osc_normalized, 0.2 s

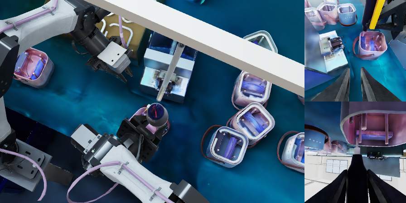R 220 -20 124, 80 -27 -53, 30 95 -5, 32. L 297 105 128, -22 -78 -58, -97 25 3, 17. Camera 37 -93 1090, 23 11 -97, 43 -90 0

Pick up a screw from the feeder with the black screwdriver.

[-0.020, -0.011, -0.042, 0.003, 0.015, 0.018, 1.00, 0.000, 0.000, 0.000, 0.000, 0.000, 0.000, 0.61]
